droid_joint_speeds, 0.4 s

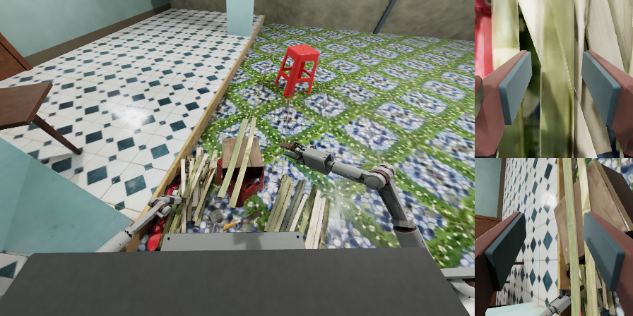R joints 109 -55 -102 -115 54 56 63, 567 -220 576, 74 54 -42, -13 -49 -86, 45. L joints -85 -80 119 -80 3 44 -23, 557 337 100, 44 -9 -89, -18 -98 1, 40. Torso joints 149. Base. Camera 117 0 1093, 61 -2 -79, -2 -100 2

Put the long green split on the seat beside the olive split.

[0.00, 0.00, 0.00, 0.00, 0.00, 0.00, 0.00, 0.41, -0.01, 0.01, 0.00, 0.02, -0.01, -0.03, 0.02, 0.38, 0.000, 0.000, 0.000, 0.000]
